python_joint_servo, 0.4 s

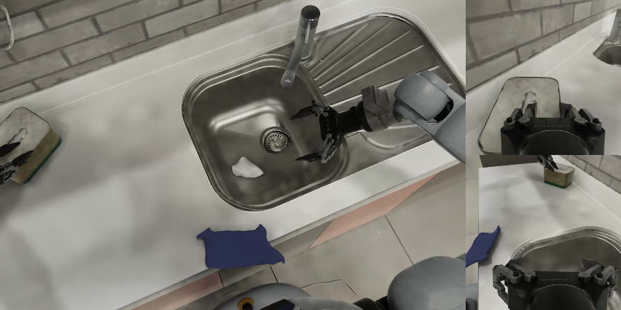R joints -9 3 -27 112 57 -26 -55, 413 -216 168, 28 73 -62, 94 -35 1, 102. L joints 8 -37 12 -38 -32 8 76, 685 394 94, 51 -71 -49, -81 -58 0, 41. Camera 113 66 1090, 32 -14 -94, -40 -92 0
right.servo_j([-0.154, 0.048, -0.467, 1.959, 0.997, -0.453, -0.953])
right.gripper.move(0.102)
left.servo_j([0.132, -0.654, 0.213, -0.665, -0.552, 0.141, 1.328])
left.gripper.move(0.041)

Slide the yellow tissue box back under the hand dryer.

right.servo_j([-0.154, 0.049, -0.467, 1.960, 0.998, -0.453, -0.953])
left.servo_j([0.137, -0.652, 0.216, -0.664, -0.547, 0.138, 1.315])
left.gripper.move(0.062)
